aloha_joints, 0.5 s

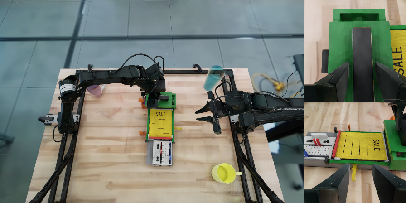R joints -2 39 32 -27 -3 -2, 6 -196 196, -1 85 -53, 100 1 -1, 26. L joints 19 119 97 -41 11 20, 138 -20 122, -3 -50 -87, -100 5 0, 30. Camera -262 10 937, 42 0 -91, 0 -100 -1
[0.335, 2.072, 1.687, -0.724, 0.197, 0.355, 0.37, -0.038, 0.687, 0.566, -0.463, -0.059, -0.036, 0.32]

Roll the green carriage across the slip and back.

[0.330, 2.092, 1.686, -0.703, 0.195, 0.351, 0.28, -0.038, 0.687, 0.566, -0.463, -0.059, -0.036, 0.31]
